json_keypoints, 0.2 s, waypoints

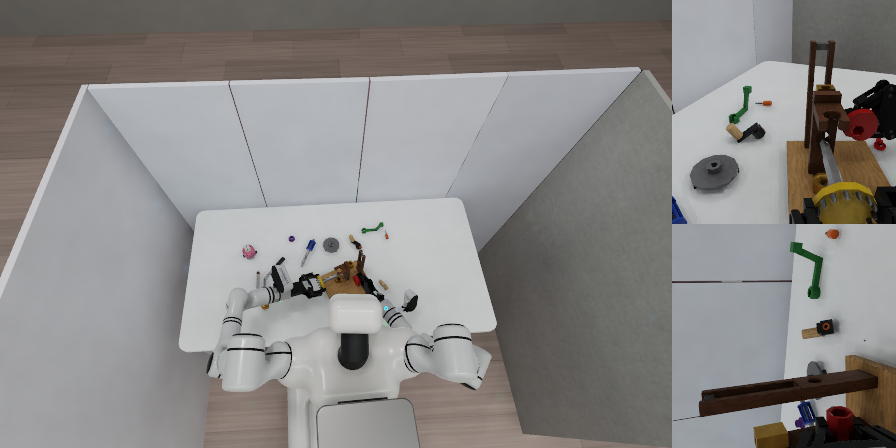R 339 -82 80, 83 49 -25, -24 -10 -97, 20. L 321 78 83, 35 -79 -50, -92 -40 0, 55. Camera -120 43 1356, 48 -3 -88, -4 -100 1
{"right": {"points": [239.2, -141.0, 110.3, 343.8, -79.7, 99.1, 334.3, -83.6, 60.6]}, "left": {"points": [279.8, 172.8, 143.3, 287.1, 62.6, 83.2, 355.7, 92.5, 83.3]}}

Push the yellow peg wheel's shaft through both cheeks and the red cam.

{"right": {"points": [239.2, -139.6, 110.7, 341.2, -78.9, 90.4, 336.6, -80.9, 71.1]}, "left": {"points": [279.6, 172.5, 143.3, 305.9, 70.7, 83.1, 336.4, 84.0, 83.2]}}
